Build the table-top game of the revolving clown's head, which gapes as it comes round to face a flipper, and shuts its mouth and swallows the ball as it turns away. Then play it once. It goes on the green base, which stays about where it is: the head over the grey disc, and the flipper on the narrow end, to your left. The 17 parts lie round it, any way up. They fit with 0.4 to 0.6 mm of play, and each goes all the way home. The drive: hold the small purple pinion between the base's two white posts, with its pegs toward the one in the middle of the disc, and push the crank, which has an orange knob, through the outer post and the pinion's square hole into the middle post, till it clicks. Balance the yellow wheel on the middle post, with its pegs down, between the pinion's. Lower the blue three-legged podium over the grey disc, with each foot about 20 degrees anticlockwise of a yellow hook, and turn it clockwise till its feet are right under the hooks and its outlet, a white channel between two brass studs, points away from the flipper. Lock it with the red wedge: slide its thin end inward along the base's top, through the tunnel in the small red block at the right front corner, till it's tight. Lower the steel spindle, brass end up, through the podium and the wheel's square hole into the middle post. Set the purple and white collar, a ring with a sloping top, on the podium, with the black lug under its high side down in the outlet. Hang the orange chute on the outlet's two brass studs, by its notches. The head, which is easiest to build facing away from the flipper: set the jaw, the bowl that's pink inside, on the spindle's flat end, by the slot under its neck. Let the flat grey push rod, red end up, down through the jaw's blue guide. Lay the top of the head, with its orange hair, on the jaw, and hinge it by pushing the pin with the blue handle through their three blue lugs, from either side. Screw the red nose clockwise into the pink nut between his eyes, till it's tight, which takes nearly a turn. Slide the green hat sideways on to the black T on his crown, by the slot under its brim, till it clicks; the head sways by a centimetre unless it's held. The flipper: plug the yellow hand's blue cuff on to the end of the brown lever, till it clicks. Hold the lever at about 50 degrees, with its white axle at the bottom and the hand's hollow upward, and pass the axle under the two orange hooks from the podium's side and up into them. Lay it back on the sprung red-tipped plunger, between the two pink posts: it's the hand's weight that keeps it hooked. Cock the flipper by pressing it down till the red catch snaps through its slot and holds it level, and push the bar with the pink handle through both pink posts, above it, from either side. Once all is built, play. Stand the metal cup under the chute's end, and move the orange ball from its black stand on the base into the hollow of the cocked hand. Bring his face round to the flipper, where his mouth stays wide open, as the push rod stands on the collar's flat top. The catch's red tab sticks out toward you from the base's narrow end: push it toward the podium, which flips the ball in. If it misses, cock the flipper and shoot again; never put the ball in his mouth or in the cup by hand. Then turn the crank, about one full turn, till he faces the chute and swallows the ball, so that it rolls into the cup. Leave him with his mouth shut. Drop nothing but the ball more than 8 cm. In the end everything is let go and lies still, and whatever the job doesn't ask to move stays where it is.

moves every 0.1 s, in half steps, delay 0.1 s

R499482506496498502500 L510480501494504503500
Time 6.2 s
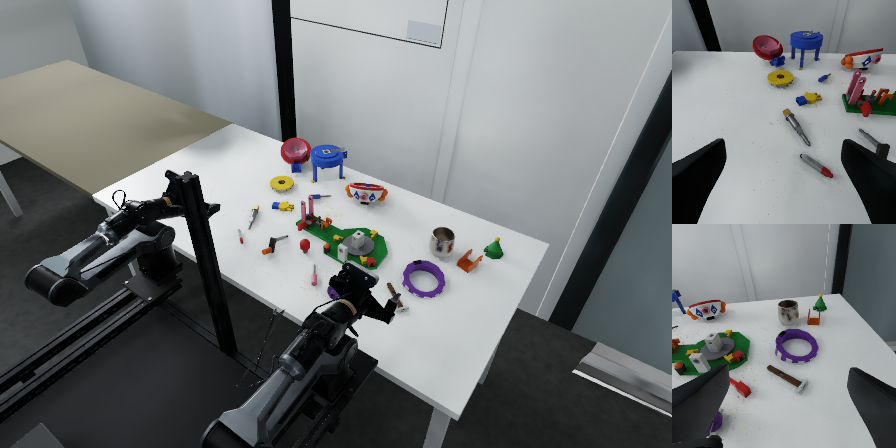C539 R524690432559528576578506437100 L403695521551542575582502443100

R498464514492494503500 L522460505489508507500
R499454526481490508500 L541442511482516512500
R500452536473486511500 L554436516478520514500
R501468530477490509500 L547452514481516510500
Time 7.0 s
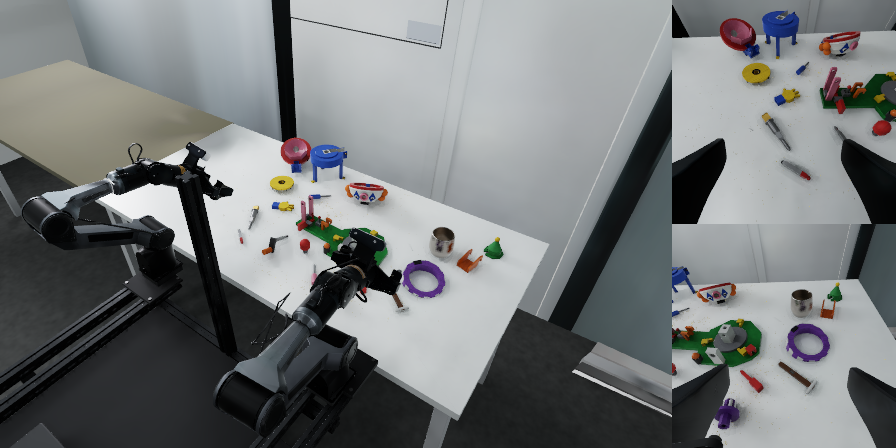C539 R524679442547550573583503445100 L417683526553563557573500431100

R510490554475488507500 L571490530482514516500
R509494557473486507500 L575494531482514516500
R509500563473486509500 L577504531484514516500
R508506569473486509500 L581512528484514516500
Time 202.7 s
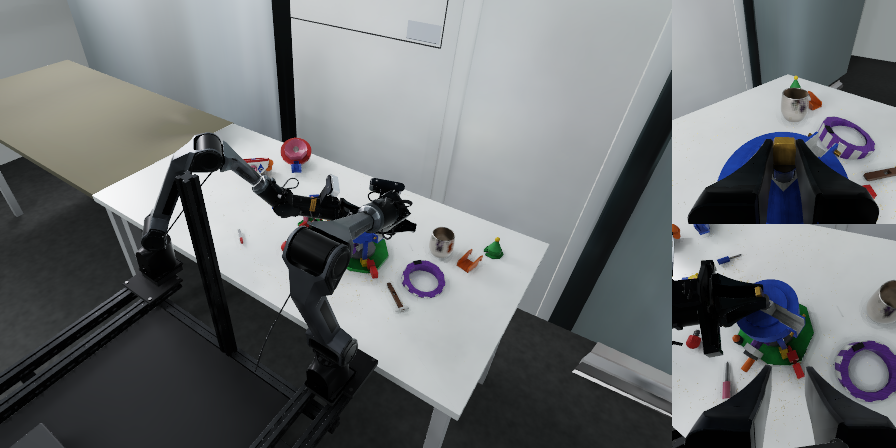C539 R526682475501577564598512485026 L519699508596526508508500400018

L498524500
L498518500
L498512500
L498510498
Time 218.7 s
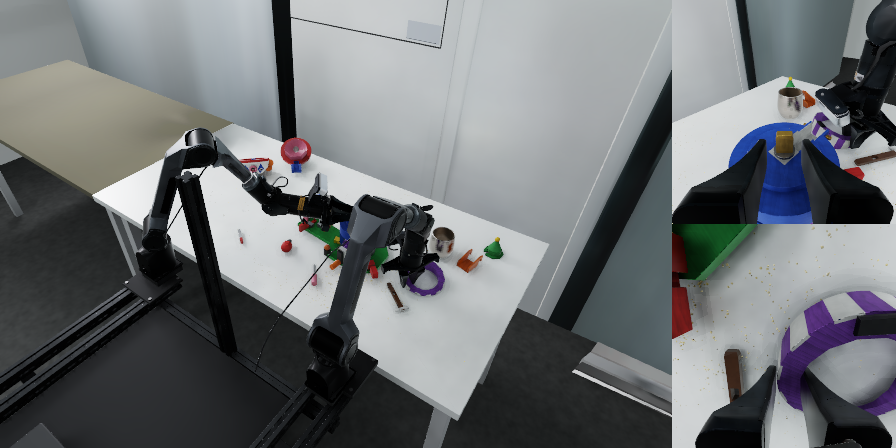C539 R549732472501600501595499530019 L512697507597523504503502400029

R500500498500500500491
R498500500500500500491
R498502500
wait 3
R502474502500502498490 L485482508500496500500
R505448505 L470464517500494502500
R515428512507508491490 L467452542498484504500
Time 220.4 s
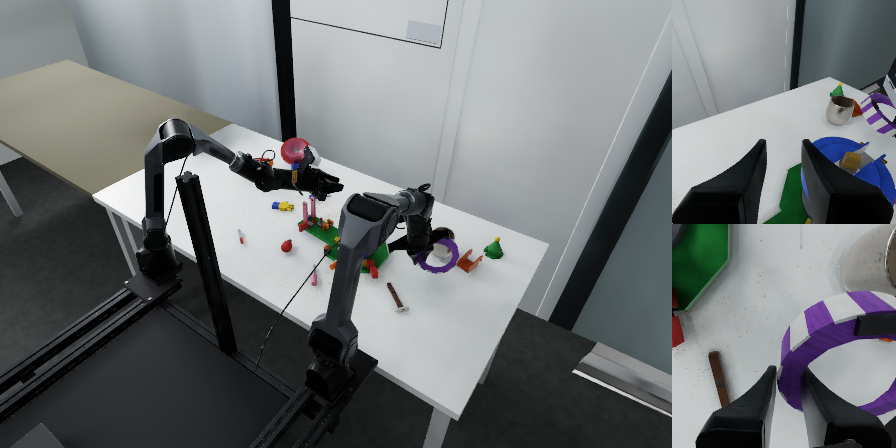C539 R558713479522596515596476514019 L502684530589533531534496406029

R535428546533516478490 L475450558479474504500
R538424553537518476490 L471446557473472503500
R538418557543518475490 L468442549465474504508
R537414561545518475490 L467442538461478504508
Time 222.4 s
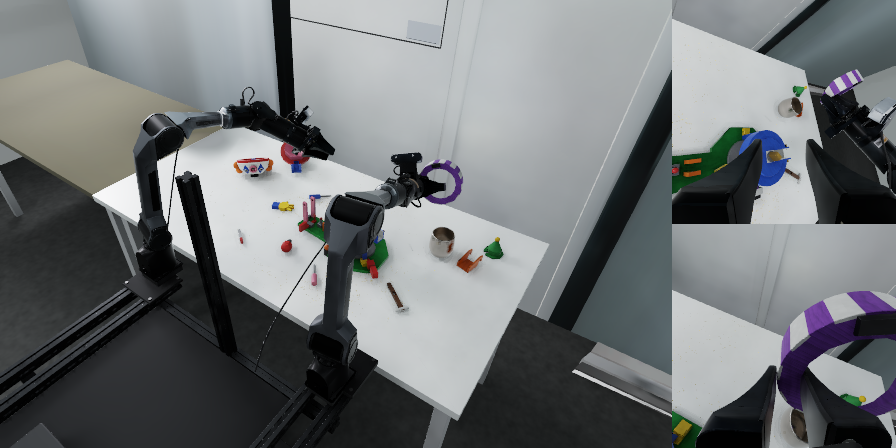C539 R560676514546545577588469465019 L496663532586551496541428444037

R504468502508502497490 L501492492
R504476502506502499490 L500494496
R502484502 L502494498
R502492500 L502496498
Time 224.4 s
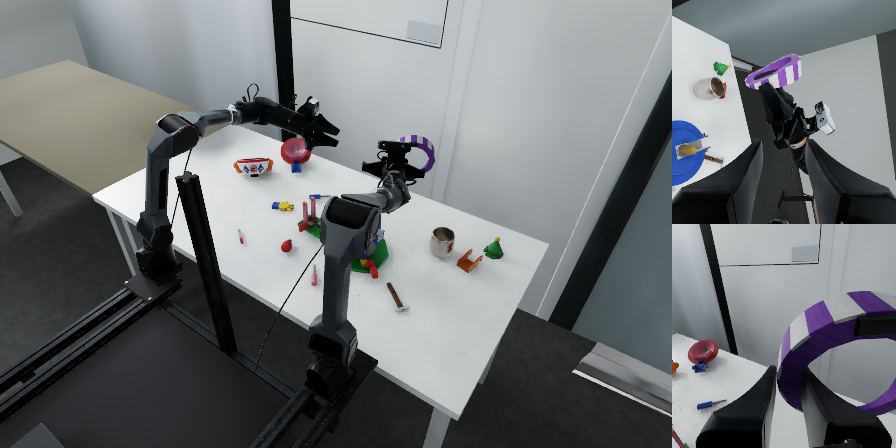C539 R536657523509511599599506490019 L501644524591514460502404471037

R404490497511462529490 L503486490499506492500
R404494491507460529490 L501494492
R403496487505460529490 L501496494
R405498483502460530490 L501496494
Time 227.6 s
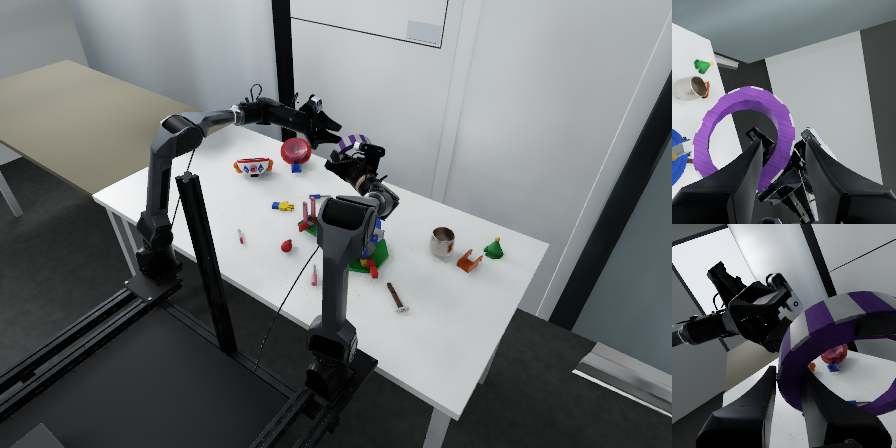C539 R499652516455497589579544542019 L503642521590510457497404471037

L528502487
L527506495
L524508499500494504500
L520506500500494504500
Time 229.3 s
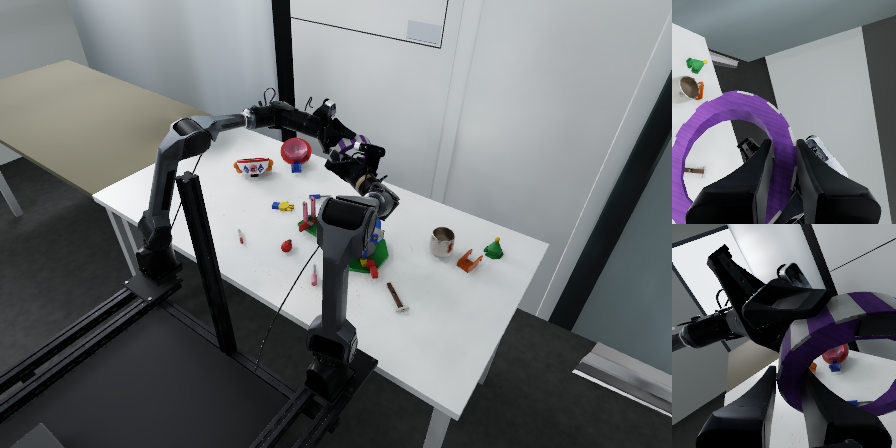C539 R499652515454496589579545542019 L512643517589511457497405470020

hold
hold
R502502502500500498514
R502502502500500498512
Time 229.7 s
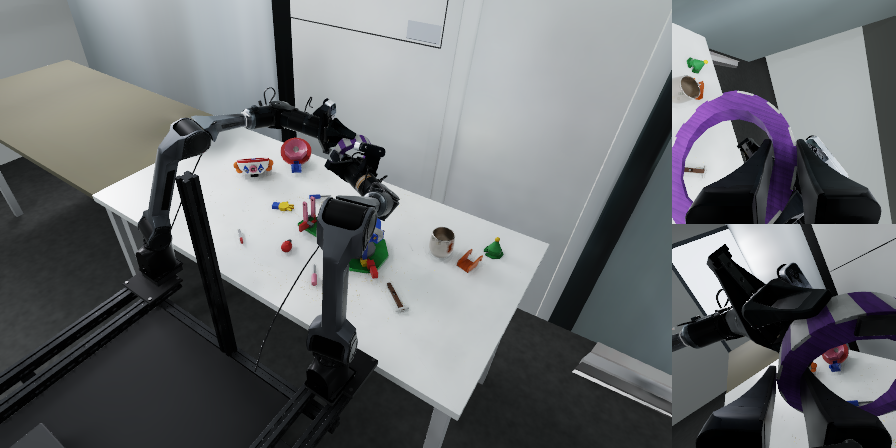C539 R499652515454496589579545542022 L512643517590511457498405470020

R502502502498500500507
R502500502 L498496498
L498496498
L498496498
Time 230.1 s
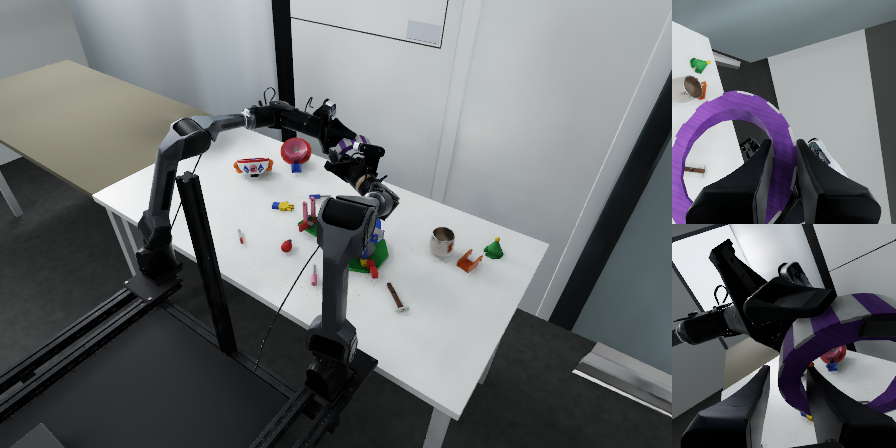C539 R499652516454497589580543542029 L512644518590512458499404471020

R508500487
R513500477
R516500470
R511496471
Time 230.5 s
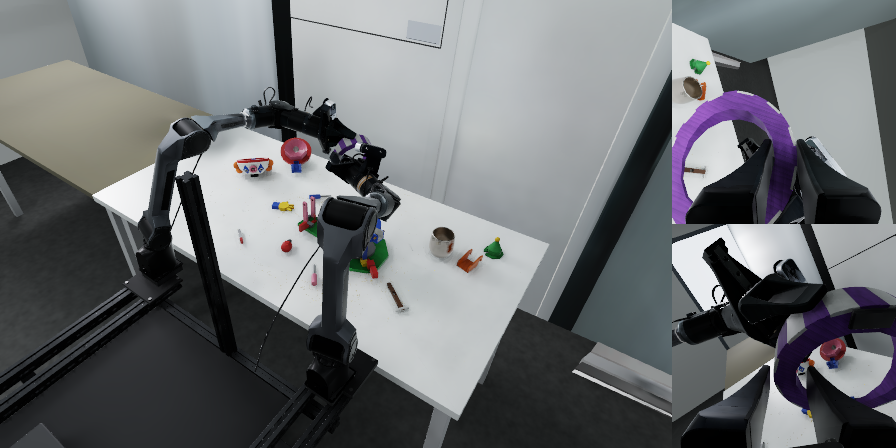C539 R501653514454498589579545541029 L512643518590512458499405470020

R509492473
R507492475
R507492475
R507492475
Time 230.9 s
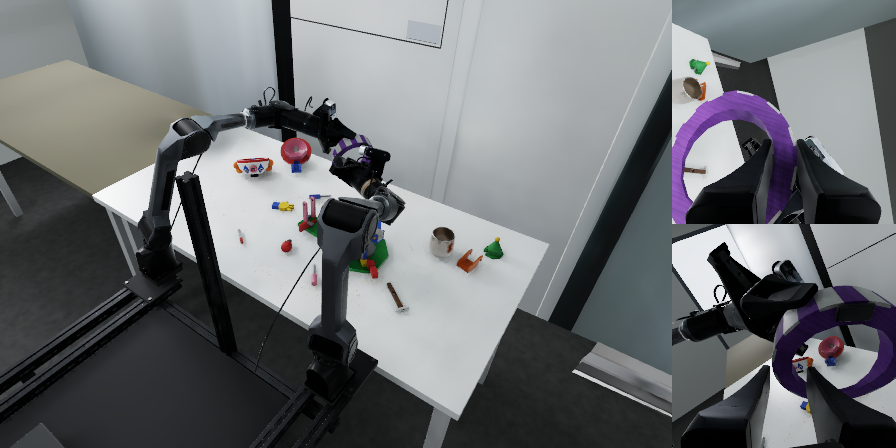C539 R503653511454498589579545541029 L512643518590512458499405470020

R505494474
R505494476
R502492482
R500492486
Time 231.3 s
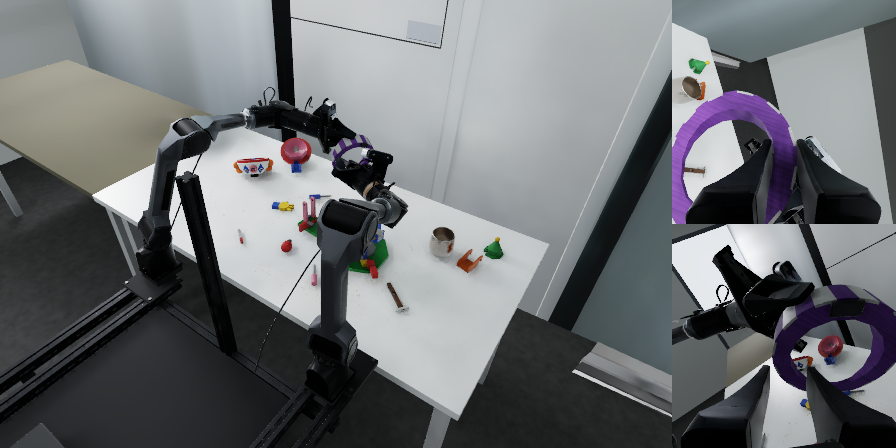C539 R504653509454498589579545541029 L512643517590512458498405470020

R497492490
R497492490
R497492490
R497492490
R499492492
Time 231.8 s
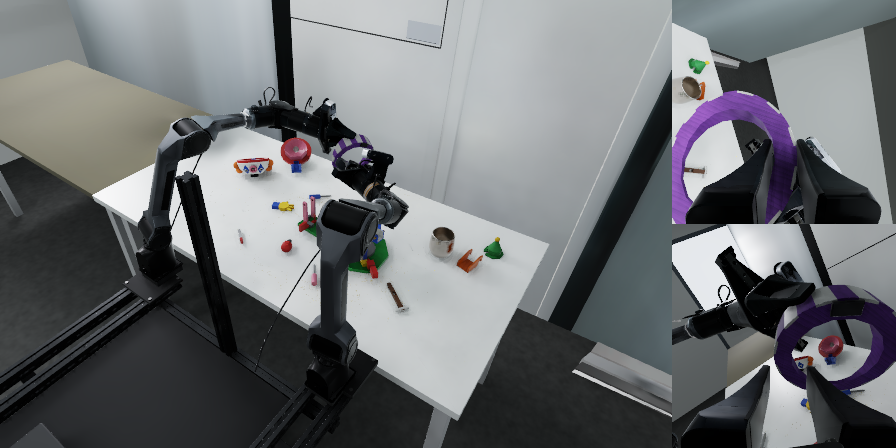C539 R504653508454498589579545542029 L512643517590512458498405470020

R500496496
hold
hold
hold
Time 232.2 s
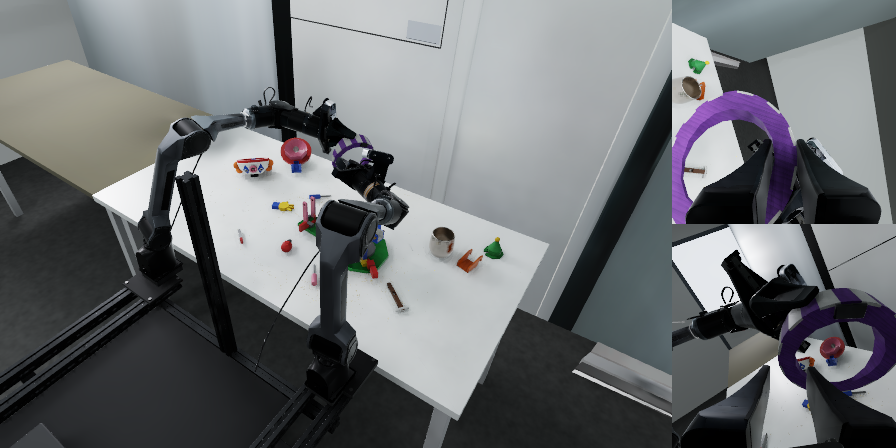C539 R504652508454497589579545542029 L512643517590512458498405470020

R514486485502504500500 L500476496502500502490
R530472469502506498500 L503454492504502504490
R550462466504514496500 L505464476511502511490
R562460467504518496500 L506488462518504520490
R564464473504520496500 L509514459519504524490
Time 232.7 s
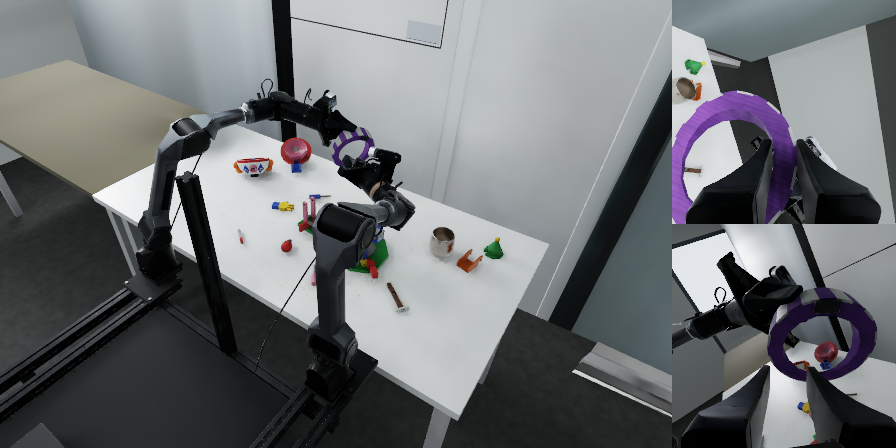C539 R511647502460495591582543538029 L512637514588517456502406466020

R569466476506524497500 L508528465521502525490
R573466476507528495500 L507536471523500525490
R575466479507530495500 L507538475525498523490
R579464477507532495500 L505538474528496521490
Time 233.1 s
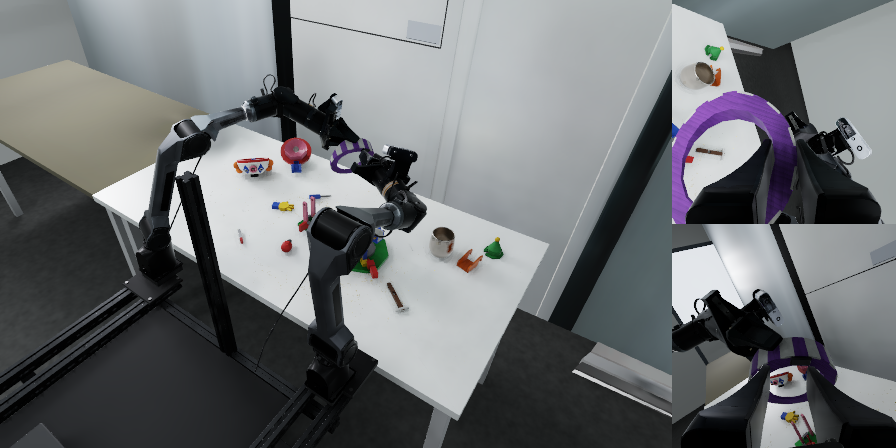C539 R522641498472493596588539529029 L513643507583535457513412455020

R583462475509534495500 L505540478530496520490
R575466479509530495500 L506534487528494517490
R569466480509528495500 L507542491532494518490
R563466479507526495500 L509550493538492521490
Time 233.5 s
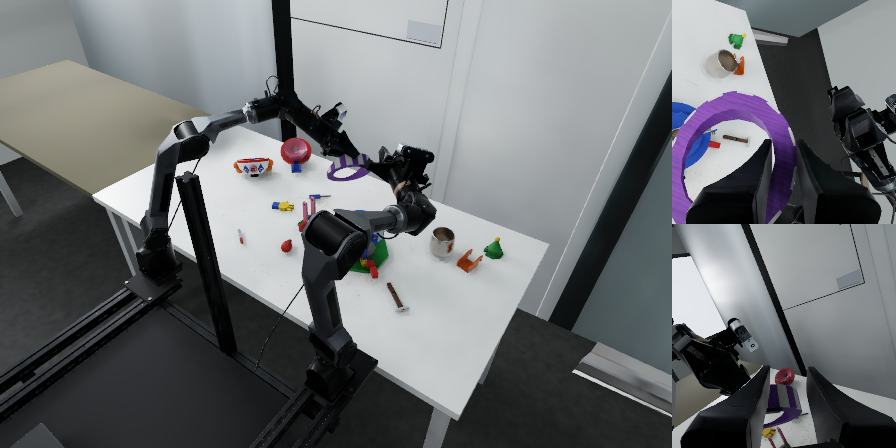C539 R533636493487490599592536516029 L512651502577551461523422442020

R544474485506520497500 L512554497544490519490
R527480493504512496500 L516556502546490517490
R514488500502506498500 L519558508547490515490
R512492501 L521562510547490515490
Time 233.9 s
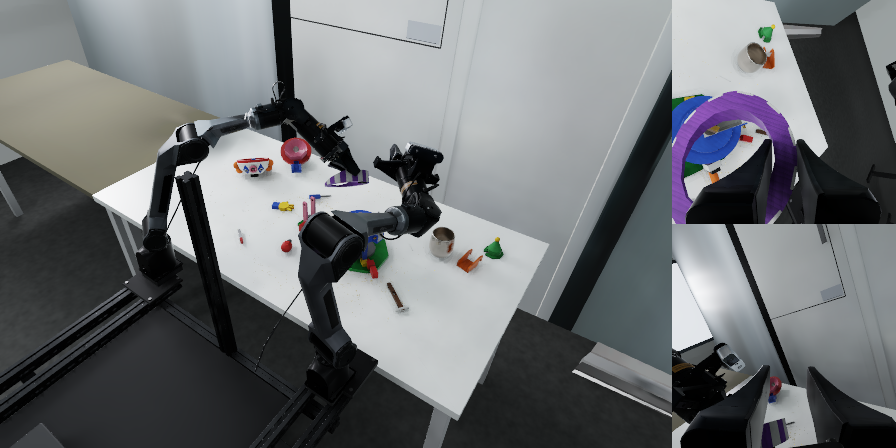C539 R538634491493489599593535511029 L512661499570568476532441426020

R510492501 L527570513549492514490
R510492503 L531576514549494512490
R508494503 L535578510549496510490
R506496501 L538578506549498508490
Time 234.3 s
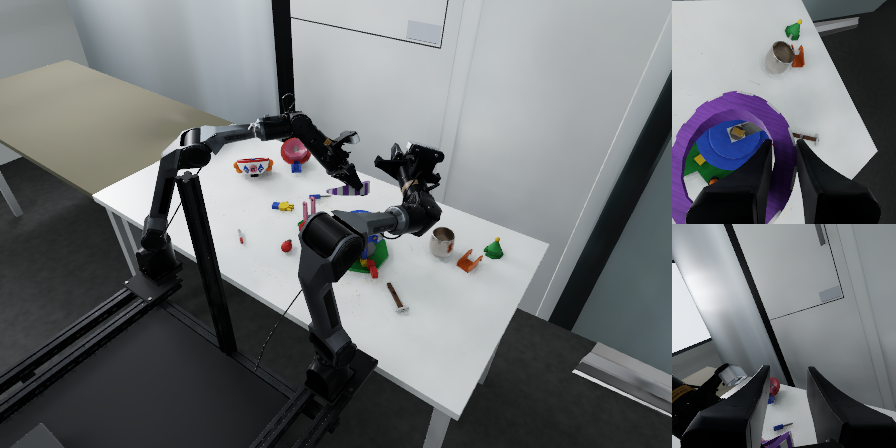C539 R539633491494488599593534510029 L515673499563578495536465414020

L540576499552502506490
L541572493552506504490
L540566489546508499490
L538556488537510496490
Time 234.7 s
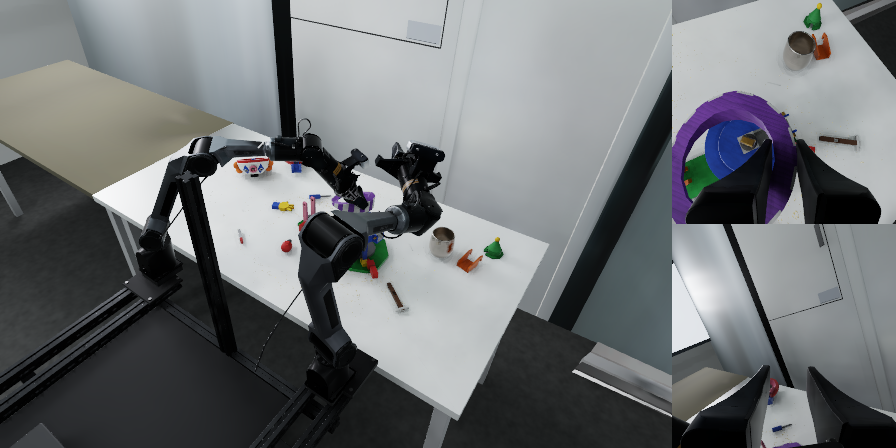C539 R539633491494488599593534509029 L519686497558580514534491406020

L533544490529508493490
L529532491523508493490
L523526495517506494490
L519524496511504493490
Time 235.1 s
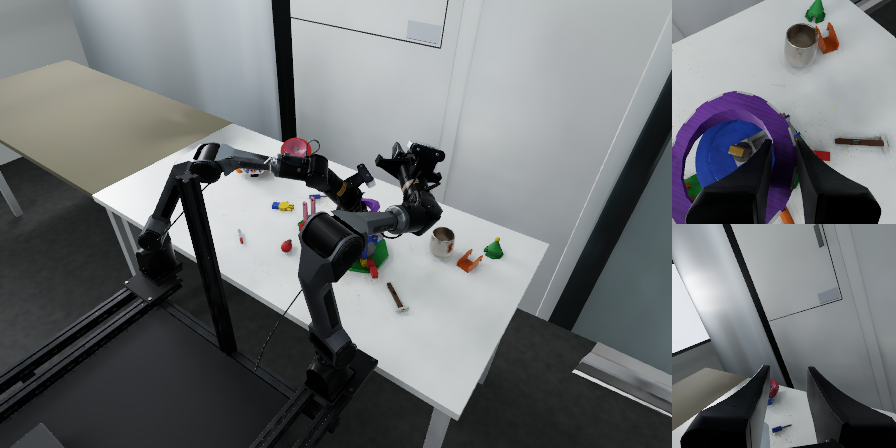C539 R539633491494488599593534509029 L521692495559578521530503405020

L516522498509504495490
L516520498507504495490
L517520496507504495490
L515518496505504495490
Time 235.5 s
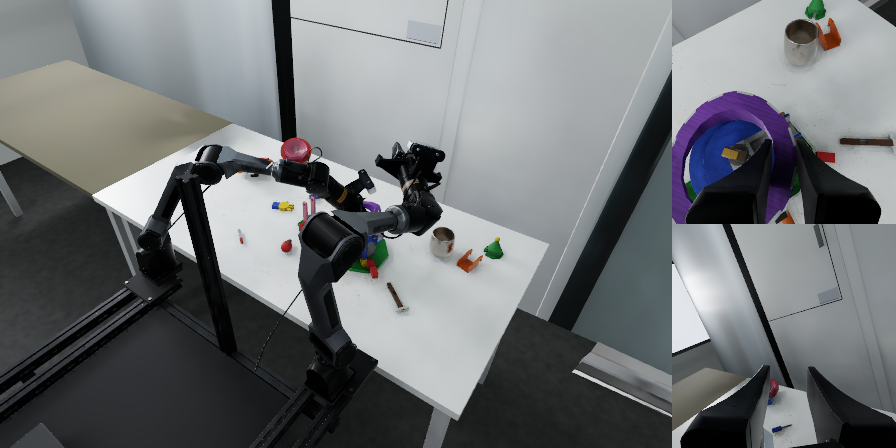C539 R539633491495488599593534509029 L522695495559577523529505405020

L515520494505504495490
L515514496505502495490
L515508496505502495490
L512504497503502494490
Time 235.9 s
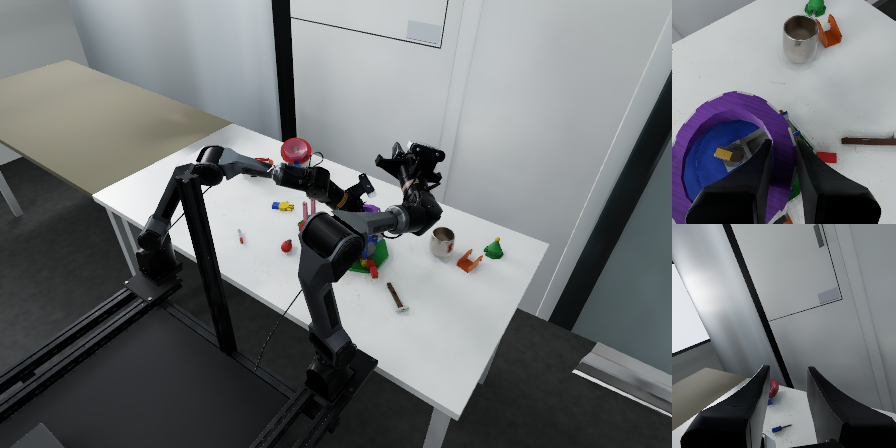C539 R539633491495488599593534509029 L522698495560577523529506405020

L512502497503504494490
L512502497503504494490
L512500499503502494490
L510500499
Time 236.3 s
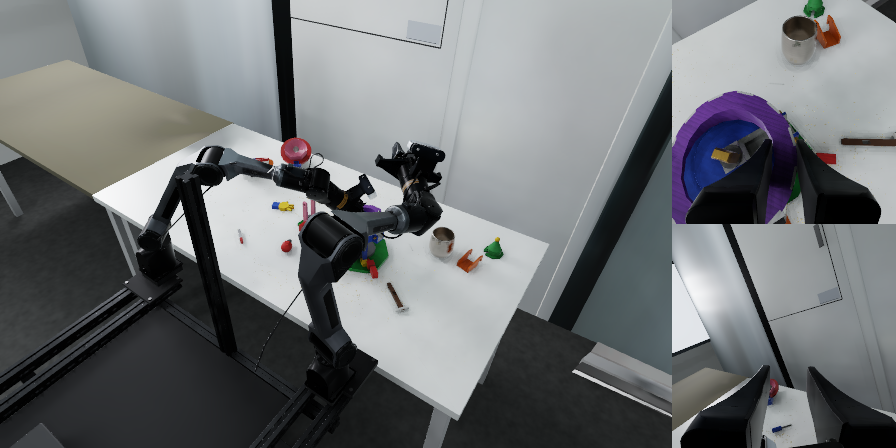C539 R539633491495488599593534509029 L523698495561576523529506404020

L506502499
L504502498
hold
hold
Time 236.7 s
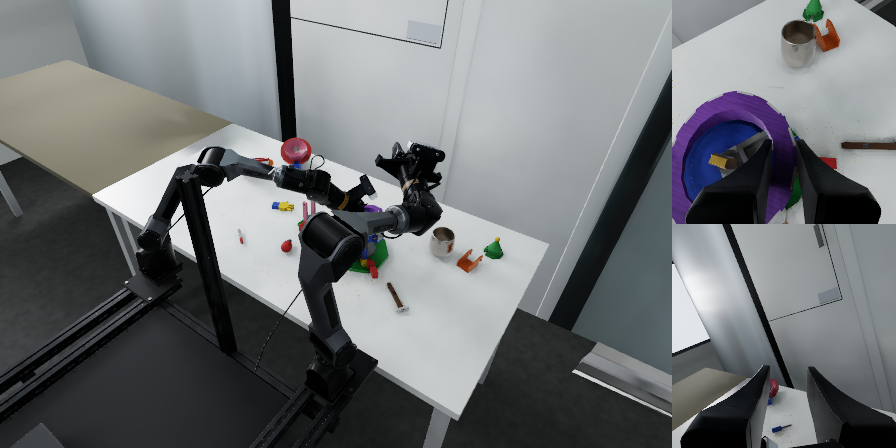C539 R539633491495488599593534509029 L524698495562575523528506404020

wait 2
L500504502502500500490
L498508504504498498490
L498512502
L498516502
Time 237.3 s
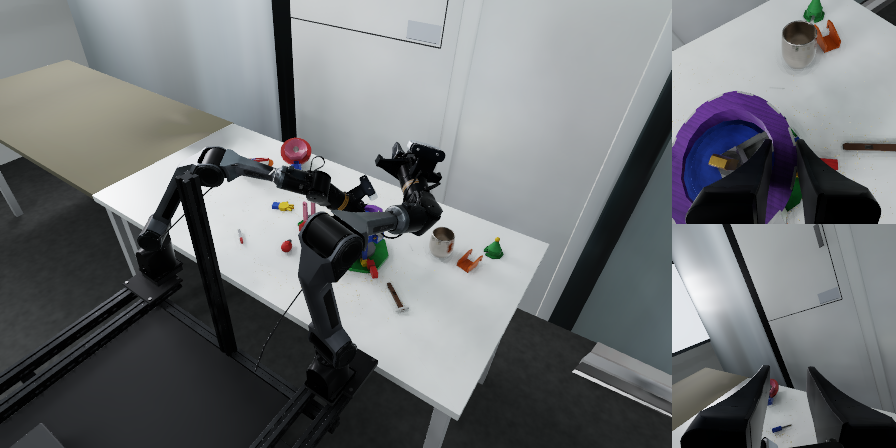C539 R539633491495488599593534509029 L524699495562574525529508405020

L500512504
L501508508
L503506510
L503506512
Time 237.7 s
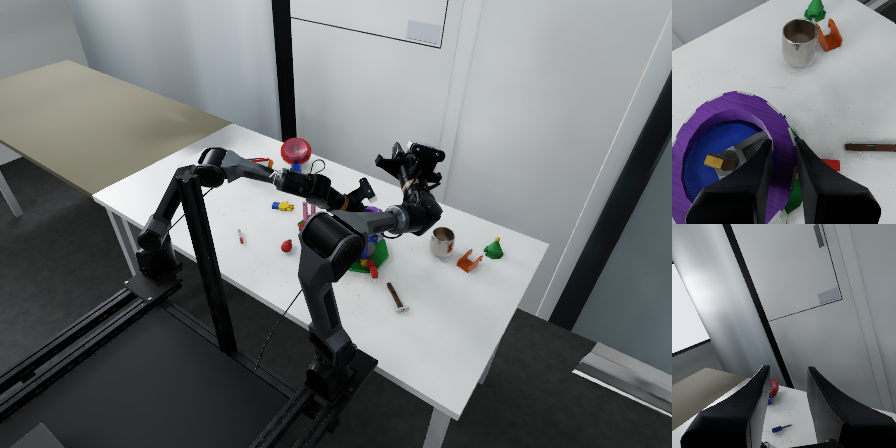C539 R539633491495488599593534509029 L524700495562574525529508405020

L503502512
L505500513
L501500506
L496500502
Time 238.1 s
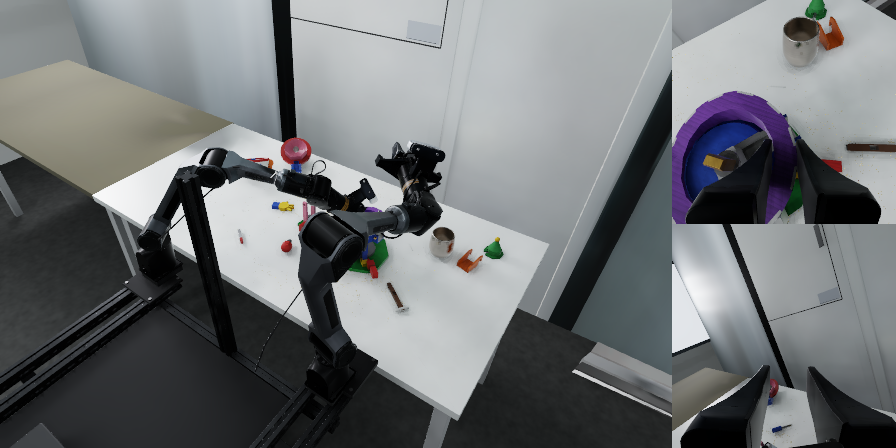C539 R539633491495488599593534509029 L524701495562574525529508405020

L493500507
L490502513498500500490
L490502513
L490502513494498497490
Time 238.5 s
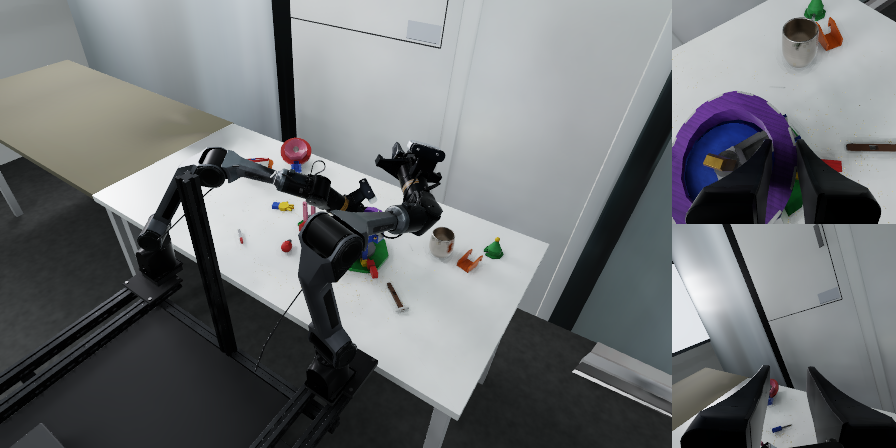C539 R539633491495488599593534509029 L524701495563574524528507404020

L491502511491498493490
L491502509489496491490
L493502507489492491490
L493504509491496495490
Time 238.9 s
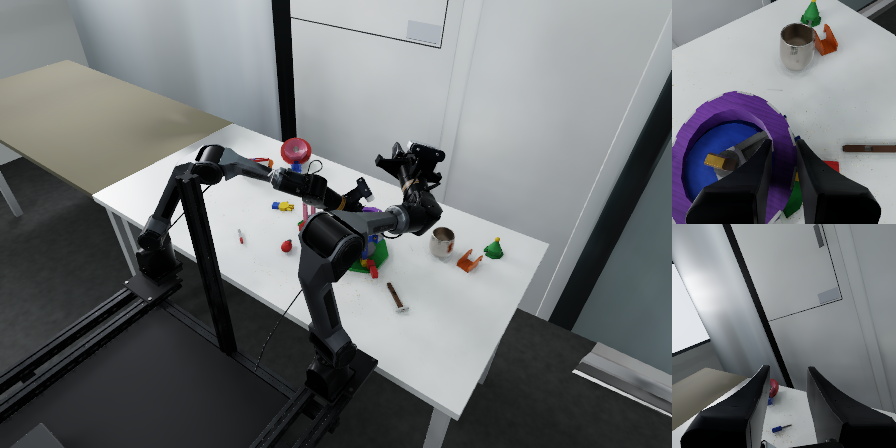C539 R539633491495488599593534509029 L524700496567571522529502404020

L493508511494504499490
L493512507498502502490
L494512501
L496512504498496504490
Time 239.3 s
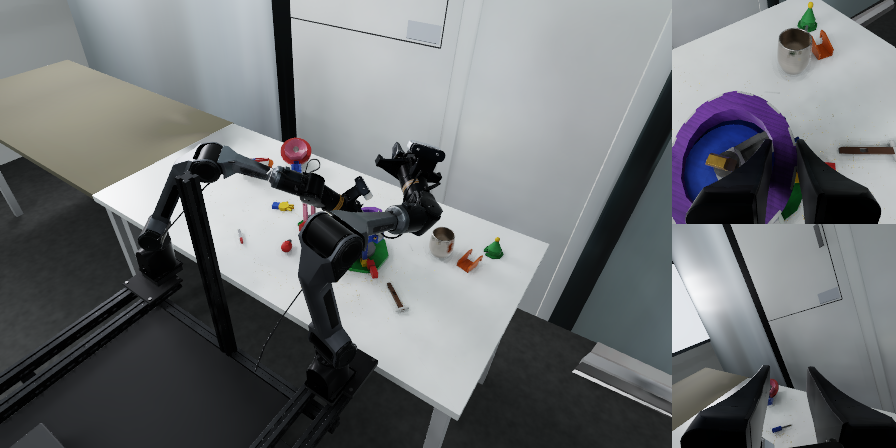C539 R539633491495488599593534509029 L524700495569570520527500404020

L495514507498496504490
L493514507
L493512507
L493512507
L493514507
L493514507
L495512505
L496510504
L496510502
L496510502
L496510502
L496510502
L496510502
L496508502
L496508502
L496508502
L496508502
L498508502
L498506502
L498506502
L498506502
L498504500
L498504500
L498504500
L498504500
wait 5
L500500500
L500498500
L500498500500500500514
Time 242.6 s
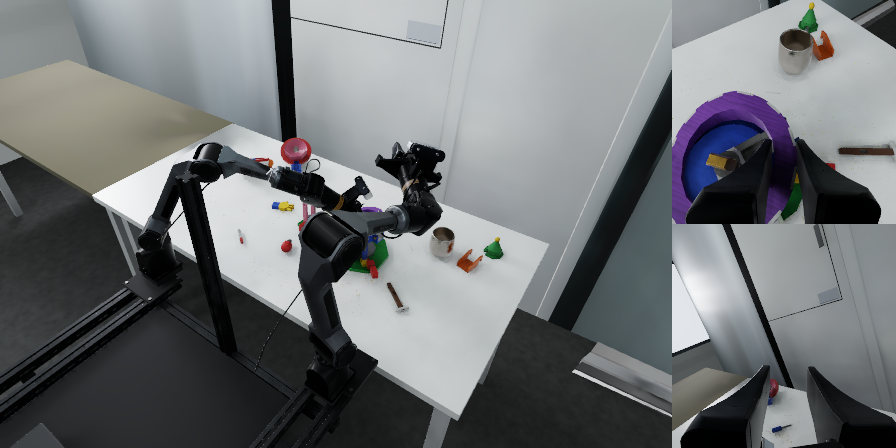C539 R539633491495488599593534509029 L524700495569570520527500404020

L500498500500500500512
L502494500500500498507
L515468496503504490500
L513468495503504490500
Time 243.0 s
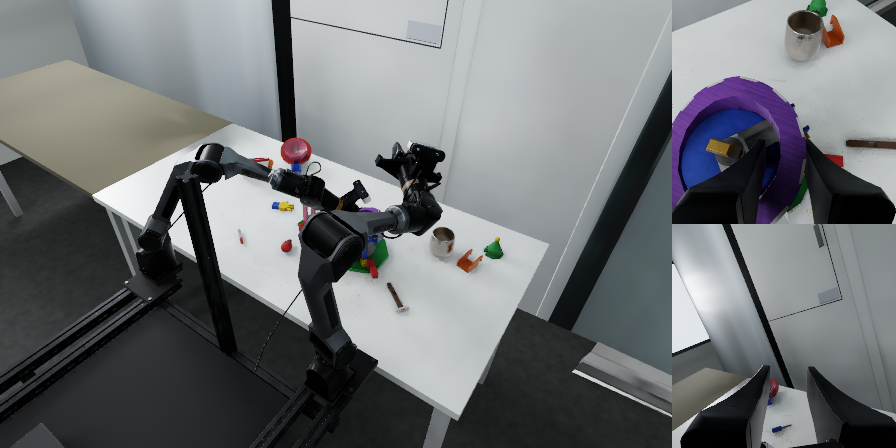C539 R539633491495488599593534509029 L521704497565574520530500405031

L513470495503504490500
L503458494503504492500
L491446491503504492500
L483436488503504492500
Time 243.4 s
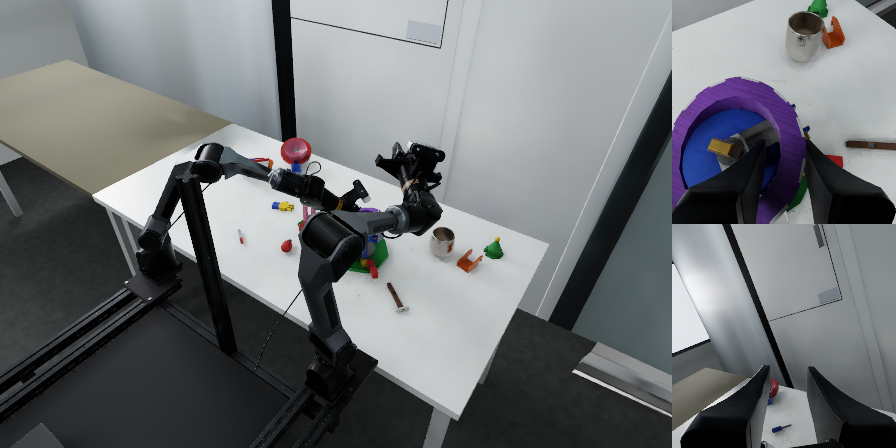C539 R539633491495488599593534509029 L521703497565573521531499405031

L478434485503504494500
L485448486503504494500
L495464489502504496500
L501476490
